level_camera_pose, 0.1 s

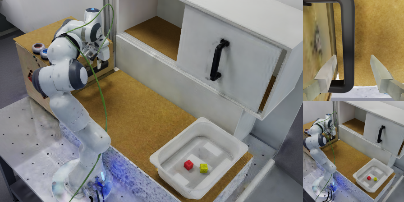R -242 1105 1516, 0 100 0, 74 0 -67, 57. Camera 1300, 4 67 74, 100 -6 0
R440776629500600500574500433057

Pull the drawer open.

R438777629500600500573500432058
